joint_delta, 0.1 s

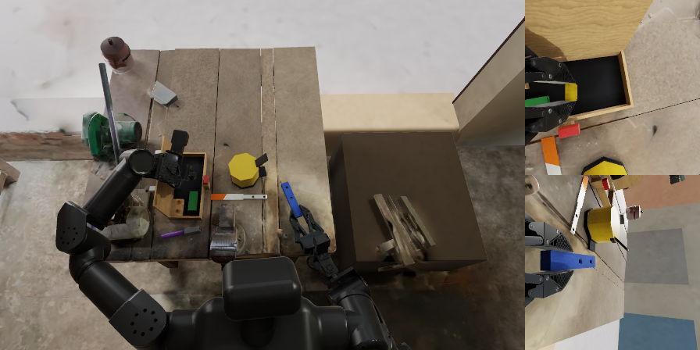R joints 33 -31 14 -128 -17 2 -8, 393 -138 98, 92 34 -20, 34 -94 -1, 28. L joints -79 52 -75 -84 126 64 52, 530 265 111, 29 -3 -96, -19 -98 -3, 27. Camera 17 -13 1265, 41 0 -91, -1 -100 0

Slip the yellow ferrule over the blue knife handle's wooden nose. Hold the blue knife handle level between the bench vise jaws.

R488445471503458487584472 L492535522433415553391473
